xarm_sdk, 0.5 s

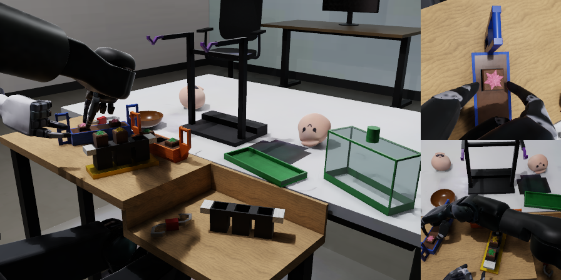R 416 230 55, -28 25 -93, 38 92 13, 34, tips -4 93 169, -5 145 185, -15 93 120, -33 96 122, -55 97 119. L 278 78 104, 89 -31 -32, -35 -94 -5, 45, tips -1 105 160, -1 172 167, 8 104 106, 27 105 107, 46 109 110. Camera -155 -801 418, 67 66 -34, 70 -72 -1
right.set_servo_cartesian([415.9, 230.3, 54.7, 172.1, -20.7, 160.4])
right.set_gripper_position(331)
right.move_thumb(-3.6, 93.4, 168.7)
right.move_index(-4.5, 145.1, 185.5)
right.move_middle(-15.5, 92.8, 119.7)
right.move_ring(-33.3, 95.6, 122.1)
right.move_little(-54.7, 96.5, 119.4)
left.set_servo_cartesian([278.0, 78.3, 103.9, -171.8, -71.0, -28.1])
left.set_gripper_position(425)
left.move_thumb(-1.0, 105.1, 159.9)
left.move_index(-1.0, 172.3, 166.9)
left.move_middle(8.4, 103.8, 106.2)
left.move_ring(27.1, 104.9, 106.9)
left.move_little(45.7, 109.4, 109.6)

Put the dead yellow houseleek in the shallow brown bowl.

right.set_servo_cartesian([415.9, 196.4, 93.2, 173.1, -19.0, 159.4])
right.set_gripper_position(387)
right.move_thumb(-3.6, 93.7, 168.6)
right.move_index(-4.5, 144.7, 185.4)
left.set_servo_cartesian([277.9, 78.3, 104.0, -171.8, -70.9, -28.0])
left.set_gripper_position(469)
left.move_index(-0.9, 171.6, 167.0)
